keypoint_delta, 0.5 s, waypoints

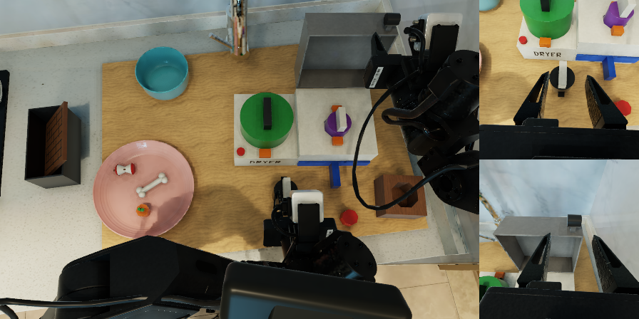R 238 455 333, 1 27 96, 100 0 -1, 50. L 91 583 110, -1 52 85, 100 -1 2, 43. Camera 702, 0 95 30, 100 0 0

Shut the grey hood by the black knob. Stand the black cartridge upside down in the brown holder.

R506494528496500500504500500 L498520516491500501501500499
